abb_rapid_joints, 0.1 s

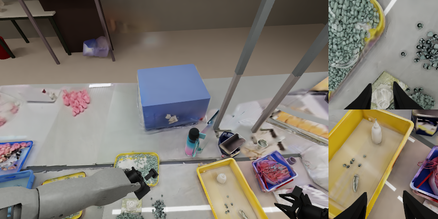R joints 45 -46 -11 101 -17 -7 36, 306 -424 201, 51 47 -72, 68 -73 0, 45. L joints 41 48 -96 -91 62 46 -9, 382 186 88, 4 -9 -100, -77 -63 3, 27. Torso joints -30. Base. Camera 160 62 995, 64 1 -76, -1 -100 -2
T_ROB_R: MoveAbsJ [45.1,-45.9,-10.5,100.8,-17.4,-6.5,35.6], vmax, fine, tool0;
T_ROB_R: g_MoveTo 44.9;
T_ROB_L: MoveAbsJ [40.8,48.0,-95.5,-91.5,61.6,46.2,-8.9], vmax, fine, tool0;
T_ROB_L: g_MoveTo 26.8;
Set_torso [-30.0];
Set_base [0.0,0.0,0.0];

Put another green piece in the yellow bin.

T_ROB_R: g_MoveTo 45.4;
T_ROB_L: MoveAbsJ [42.3,51.0,-95.9,-88.5,57.8,45.9,-2.7], vmax, fine, tool0;
T_ROB_L: g_MoveTo 27.9;
